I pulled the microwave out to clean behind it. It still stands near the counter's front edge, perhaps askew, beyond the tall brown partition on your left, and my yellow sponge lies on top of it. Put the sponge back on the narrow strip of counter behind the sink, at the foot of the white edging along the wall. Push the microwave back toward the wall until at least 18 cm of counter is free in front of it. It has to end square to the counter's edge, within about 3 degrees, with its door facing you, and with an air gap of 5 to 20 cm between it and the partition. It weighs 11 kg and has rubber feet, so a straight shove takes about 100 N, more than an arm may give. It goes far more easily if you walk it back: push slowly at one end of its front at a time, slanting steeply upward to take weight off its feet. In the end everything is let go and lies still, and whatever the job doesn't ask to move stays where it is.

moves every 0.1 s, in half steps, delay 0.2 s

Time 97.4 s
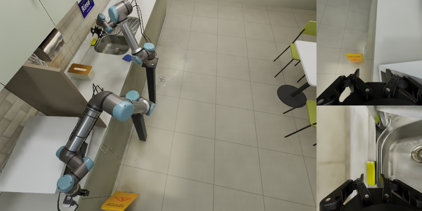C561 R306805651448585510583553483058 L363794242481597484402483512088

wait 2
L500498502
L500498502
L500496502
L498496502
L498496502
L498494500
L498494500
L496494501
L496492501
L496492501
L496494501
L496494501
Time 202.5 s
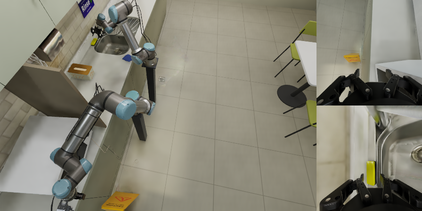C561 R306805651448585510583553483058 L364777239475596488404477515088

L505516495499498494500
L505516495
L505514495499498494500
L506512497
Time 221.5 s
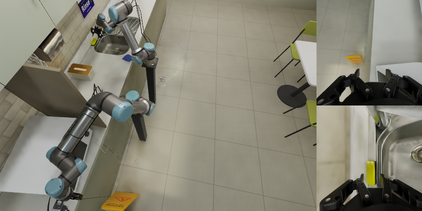C561 R306805651448585510583553483058 L360780237482597485402484513087

L478498504
L478498504
L476498504
L478496504
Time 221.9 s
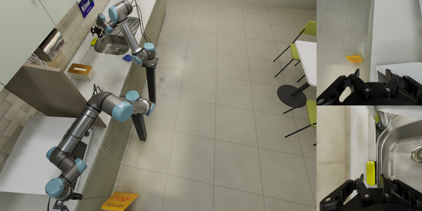C561 R306805651448585510583553483058 L360780237482597484402484514087

L476498502
L476498502
L476498502
L476498504
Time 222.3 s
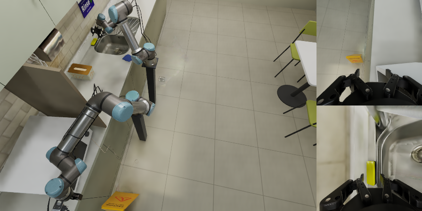C561 R306805651448585510583553483058 L360780237482597485402484513087

L476498504
L476498504
L476498504
L474498505
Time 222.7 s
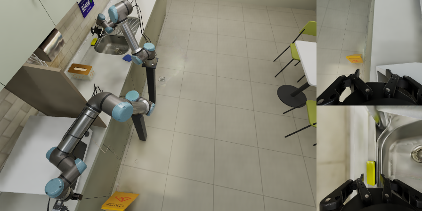C561 R306805651448585510583553483058 L360780237482597485402484513087

L474498505
L474498505
L474498505
L474498505
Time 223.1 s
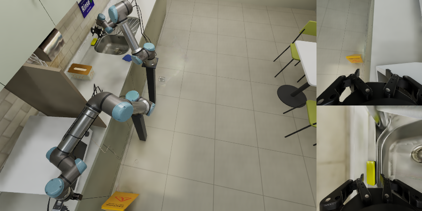C561 R306805651448585510583553483058 L360780237482597485402484513087

L474498505
L474498505
L474498505
L474498505
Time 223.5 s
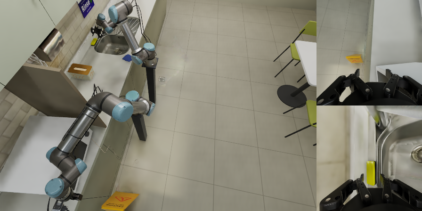C561 R306805651448585510583553483058 L360780237482597484402484514087

L474498505
L474498505
L474498505
L474498505
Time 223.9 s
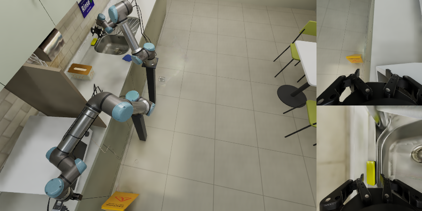C561 R306805651448585510583553483058 L360780237482597484402484513087

L474498505
L474500505
L474500505
L475500507
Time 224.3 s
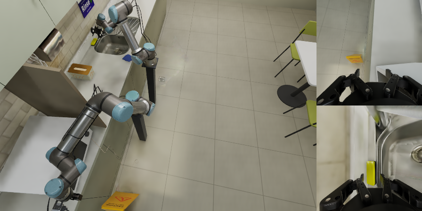C561 R306805651448585510583553483058 L360780237482597484402484513087

L474498505
L474498505
L474500505
L474500505
